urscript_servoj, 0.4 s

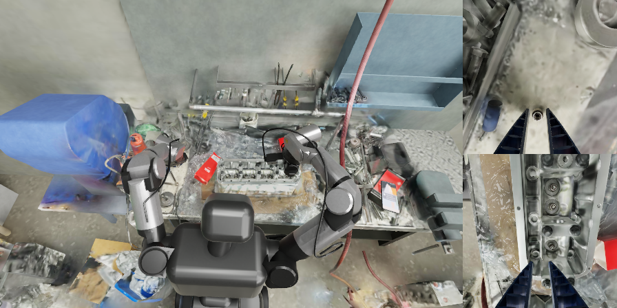R joints 28 -143 -47 -93 49 -81 27, 385 -279 206, 5 1 -100, 100 4 5, 20. L joints 49 175 25 -83 -33 -35 -136, 494 270 15, 23 11 -97, 45 -89 0, 20. Camera -169 -48 1207, 53 2 -85, 5 -100 1
servoj([0.4912, -2.5021, -0.8204, -1.6161, 0.8562, -1.4210, 0.4652]) # right
rq_move(206) # right
servoj([0.8551, 3.0478, 0.4285, -1.4568, -0.5727, -0.6164, -2.3708]) # left
rq_move(204) # left

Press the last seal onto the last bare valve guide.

rq_move(203) # right
servoj([0.8505, 3.0481, 0.4288, -1.4584, -0.5710, -0.6177, -2.3712]) # left
rq_move(255) # left
